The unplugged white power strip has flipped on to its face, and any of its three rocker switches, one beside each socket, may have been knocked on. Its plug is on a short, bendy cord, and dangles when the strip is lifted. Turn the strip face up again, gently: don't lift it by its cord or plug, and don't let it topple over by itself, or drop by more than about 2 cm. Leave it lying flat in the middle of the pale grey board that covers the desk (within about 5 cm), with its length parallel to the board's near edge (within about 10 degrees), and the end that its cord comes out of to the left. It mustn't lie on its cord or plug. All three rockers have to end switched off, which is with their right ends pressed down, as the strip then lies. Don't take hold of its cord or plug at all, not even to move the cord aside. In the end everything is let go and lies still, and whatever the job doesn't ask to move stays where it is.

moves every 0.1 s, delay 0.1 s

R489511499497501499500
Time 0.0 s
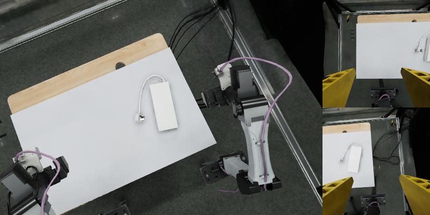C579 R544748318480587544593502538094 L395749253482588543591499541094

R479521498493502499500
R470530497491503499500
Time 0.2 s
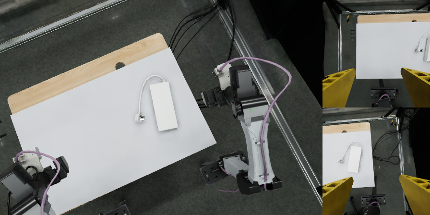C579 R543750318481588543593502538094 L395749253482588543591499541094

R469532499490506499500
R470532500490508498500
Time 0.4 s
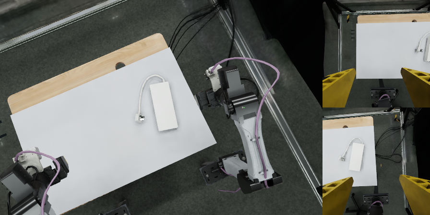C579 R538755317481591538592503539094 L395749253482588543591499541094

R470531501491508498500
R470531501491508498500
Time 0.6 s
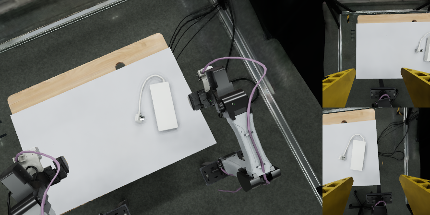C579 R532760317483593533593504537094 L395749253482588543591499541094

R470531500491509498500
R470531500491509498500
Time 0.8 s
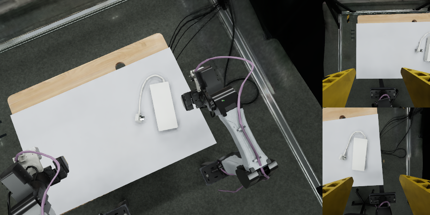C579 R527765317485595528593505535094 L395749253482588543591499541094

R470532499491508498500
R470532498490508498500
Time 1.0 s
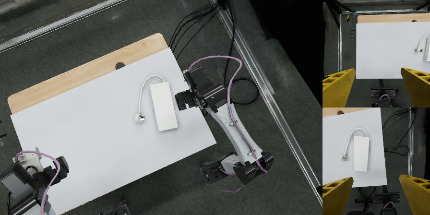C579 R522770316486596524594505533094 L395749253482588543591499541094

R469532497490508498500
R469533497490507498500
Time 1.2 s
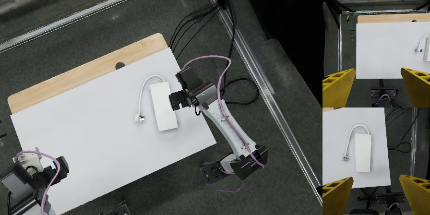C579 R517775316488597519595506530094 L395749253482588543591499541094

R468532496490507498500
R468531496490507499500
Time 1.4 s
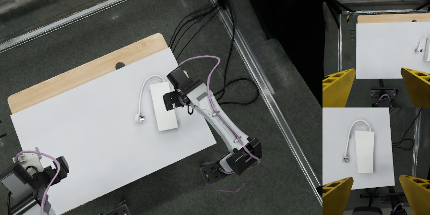C579 R512781316490599514596506527094 L395749253482588543591499541094

R467531496489507499500
R467528496489506500500
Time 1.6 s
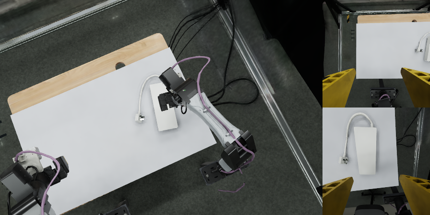C579 R508787315493599509597505525094 L395749253482588543591499541094

R469524497490506500500
R476517497492505501500
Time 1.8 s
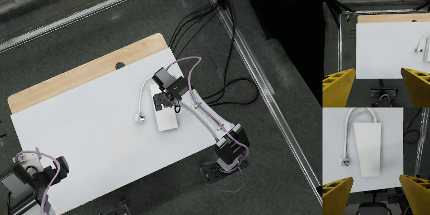C579 R503793316494600504597505522094 L395749253482588543591499541094

R484515496495504501500
R490513496497502501500
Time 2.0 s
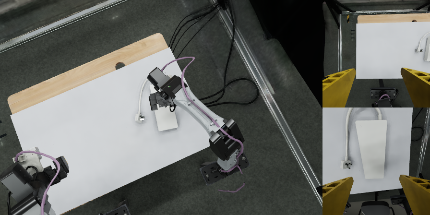C579 R499796316494600501598506520094 L395749253482588543591499541094

R493514496
R496517495497501500500
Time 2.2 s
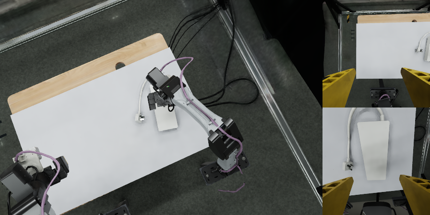C579 R498797316492600502598507519094 L395749253482588543591499541094

R497517494496501499500
R497515494497500499500
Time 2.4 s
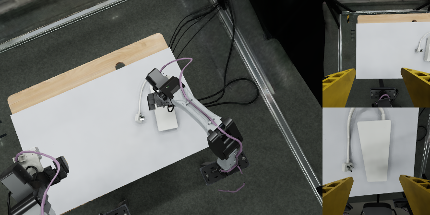C579 R497799316492600502598508518094 L395749253482588543591499541094

R497514494497500499500
R498514493497500499500
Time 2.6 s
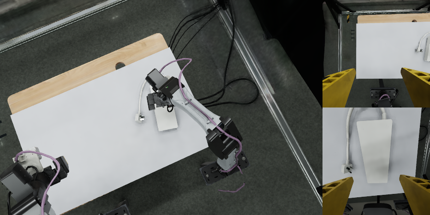C579 R497801316492600502598508518094 L395749253482588543591499541094

R498514494497500498500
R499512494496500498500
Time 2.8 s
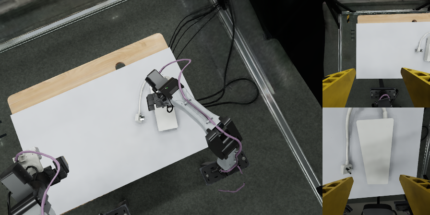C579 R496802316492600502598508518094 L395749253482588543591499541094

R499509494496500498500
R501507493497500498500
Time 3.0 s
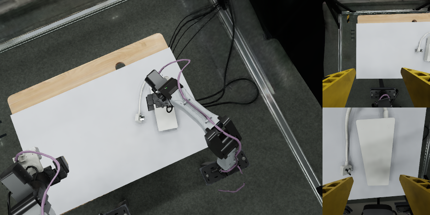C579 R496803317492600502598508518094 L395749253482588543591499541094

R501505493497500498500
R501505492497500498500
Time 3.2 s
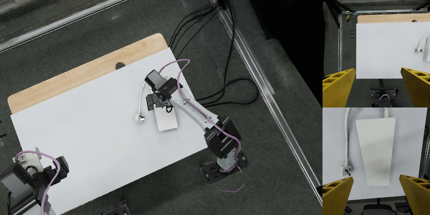C579 R496804317492600502598508518094 L395749253482588543591499541094

R501504493497500498500
R502503493497500498500
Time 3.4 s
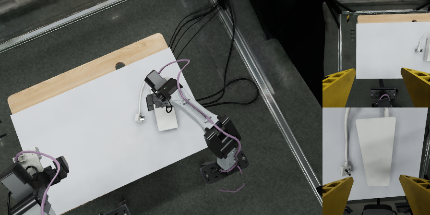C579 R496804316492600502598508518094 L395749253482588543591499541094

R503503494497500498500
R503503496497500499500
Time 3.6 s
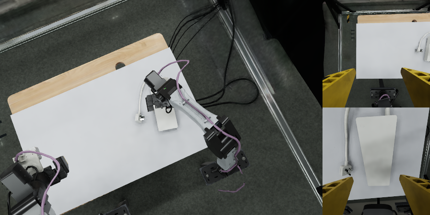C579 R496804316492600501598508518094 L395749253482588543591499541094

R502502497
R501501498
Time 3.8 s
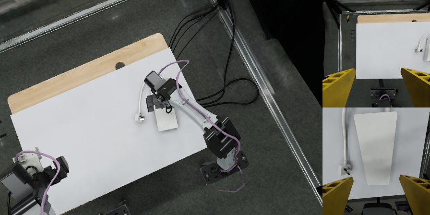C579 R496804315493600499598507518094 L395749253482588543591499541094

hold
hold
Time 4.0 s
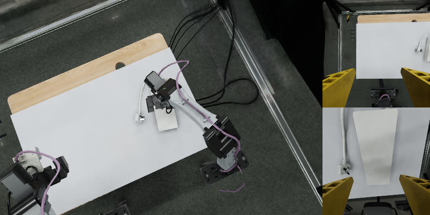C579 R496805315493600498598507518094 L395749253482588543591499541094

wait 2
R500503500
R501507498501499500500
R500513499
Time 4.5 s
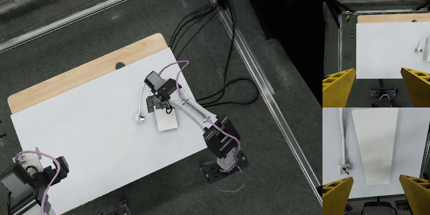C579 R497805314493600498598507518094 L395749253482588543591499541094

R498515501
R494519504503499502500
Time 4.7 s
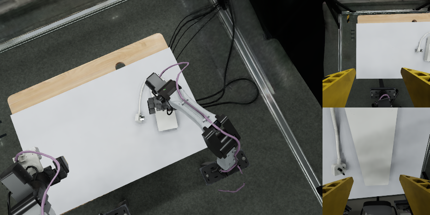C579 R498808313495600496598506518094 L395749253482588543591499541094

R493522505503499502500
R493523505502499502500
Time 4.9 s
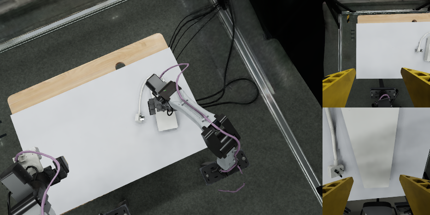C579 R498811313495600496598506518094 L395749253482588543591499541094

R493520505503499502500
R493516506503499503500
